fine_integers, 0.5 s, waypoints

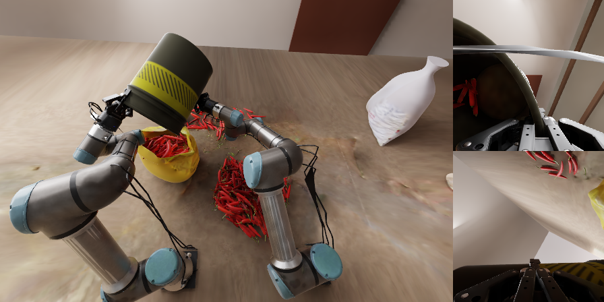R 774 244 388, 59 81 -1, -71 52 -48, 0. L 564 451 569, 72 -53 45, -36 27 89, 8. Camera -75 68 985, 62 -1 -79, -2 -100 0
77441,24357,38775,-10453,12004,3454,3,56368,45057,56933,10195,5091,8350,817

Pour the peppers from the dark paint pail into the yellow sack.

76866,24828,40819,-10739,11647,3026,0,55389,45987,57054,9732,4858,8444,10
